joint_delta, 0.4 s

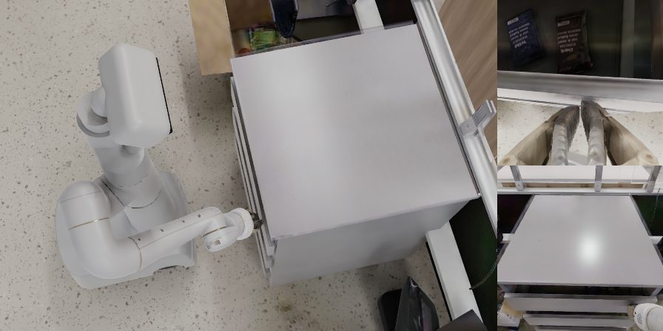R joints -60 15 65 120 -9 19 5, 355 -213 -153, 56 19 -81, 9 -98 -17, 0. Camera 216 -677 1769, 8 32 -94, 97 -23 0

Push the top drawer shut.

R504502497499497498502500
